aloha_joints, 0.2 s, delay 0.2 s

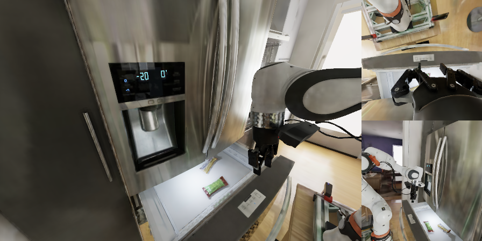R joints 4 -33 12 -148 12 105 23, 307 119 166, -16 3 -99, 23 97 -1, 61. Camera 265 549 514, 67 -61 -41, -68 -73 -3
[0.063, -0.582, 0.213, -2.575, 0.205, 1.835, 0.394, 0.72]

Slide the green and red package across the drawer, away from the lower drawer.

[0.000, -0.461, 0.310, -2.626, 0.106, 2.055, 0.558, 0.01]
